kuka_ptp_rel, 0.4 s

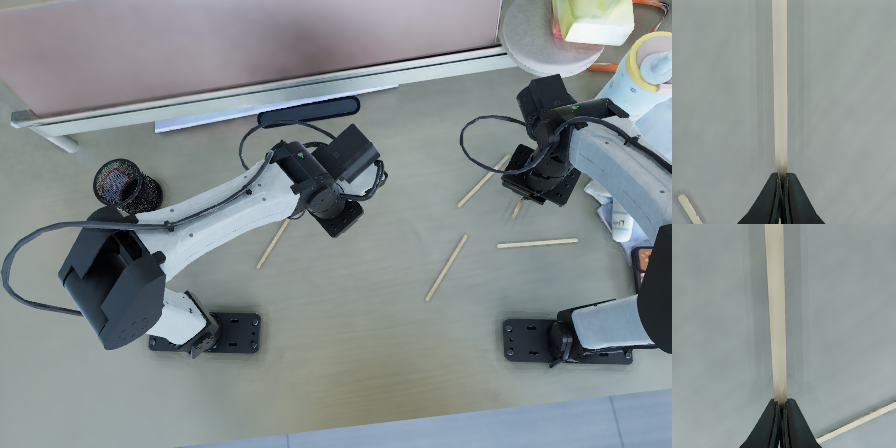R joints 13 92 56 -57 0 42, 246 -252 51, -4 -1 -100, -48 -88 3, 4. L joints -48 96 63 -50 1 0, 209 70 66, 7 -11 -99, -75 -66 2, 4. Camera -7 -7 860, 24 10 -97, 3 -100 -10

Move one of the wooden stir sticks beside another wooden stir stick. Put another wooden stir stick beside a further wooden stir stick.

R: PTP_REL {A1 3.28, A2 -0.37, A3 -1.17, A4 0.83, A5 0.16, A6 8.39}
R: GRIP(0.0)
L: PTP_REL {A1 -1.76, A2 -9.59, A3 -11.31, A4 1.82, A5 -1.91, A6 -6.70}
L: GRIP(0.0)
